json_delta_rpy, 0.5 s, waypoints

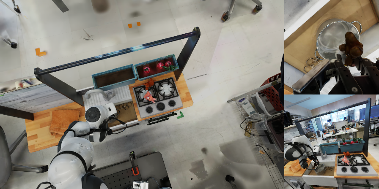R 653 -4 144, 16 1 -99, 57 82 10, 30. Camera 451 -199 1232, 24 -6 -97, -25 -97 0

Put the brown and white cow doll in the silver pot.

{"arm": {"position": {"x": 7.5, "y": 1.3, "z": -62.9}, "rotation": {"roll": 0.5, "pitch": -0.4, "yaw": -5.3}, "grip": 0.00}}
